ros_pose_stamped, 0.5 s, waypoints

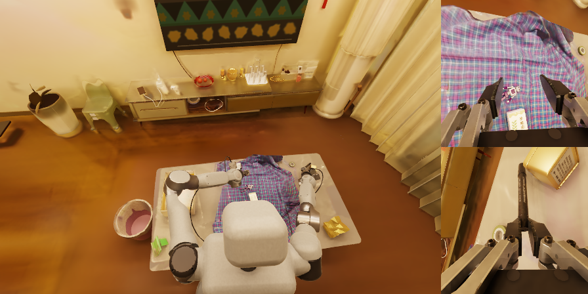R 705 -586 52, 71 -26 -65, -70 -34 -62, 13. L 613 -97 189, 50 -34 -80, 3 -91 40, 50. Camera -117 70 1427, 62 0 -78, -4 -100 -3
right_pose: {position: {x: 0.7054, y: -0.5858, z: 0.0518}, orientation: {x: -0.716, y: 0.561, z: -0.396, w: 0.126}}
right_gripper: {position: 0.0128}
left_pose: {position: {x: 0.6128, y: -0.0967, z: 0.1885}, orientation: {x: 0.946, y: 0.067, z: 0.251, w: 0.195}}
left_gripper: {position: 0.0497}

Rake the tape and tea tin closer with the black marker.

right_pose: {position: {x: 0.6990, y: -0.5976, z: 0.0492}, orientation: {x: -0.639, y: 0.627, z: -0.422, w: 0.143}}
right_gripper: {position: 0.0000}
left_pose: {position: {x: 0.6128, y: -0.0966, z: 0.1884}, orientation: {x: 0.946, y: 0.059, z: 0.250, w: 0.196}}
left_gripper: {position: 0.0501}
